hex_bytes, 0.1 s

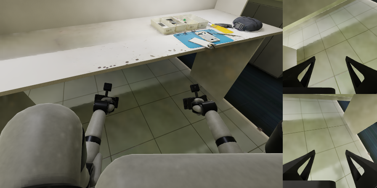R 324 616 531, 9 66 75, 98 -18 5, 89. L -216 608 534, -13 64 75, 98 20 0, 89. Base. Camera 317, 0 72 69, 100 0 0

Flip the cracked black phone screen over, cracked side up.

80080080080080080002A8008008008008008000278227CE819
